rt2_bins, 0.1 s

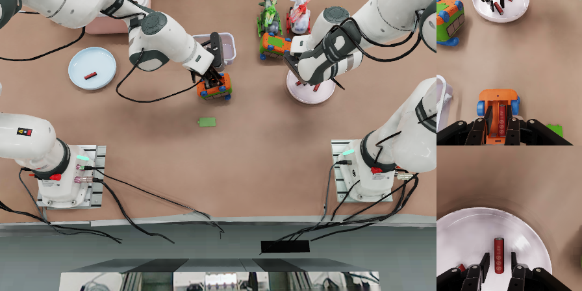R 317 -347 17, 0 -1 -100, 86 51 -1, 34. L 274 -17 104, 3 -47 -88, -100 -7 1, 24. Camera -242 -14 1030, 28 0 -96, -2 -100 -1

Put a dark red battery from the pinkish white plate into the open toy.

0 128 128 128 128 128 128 255 128 135 135 129 128 128 102
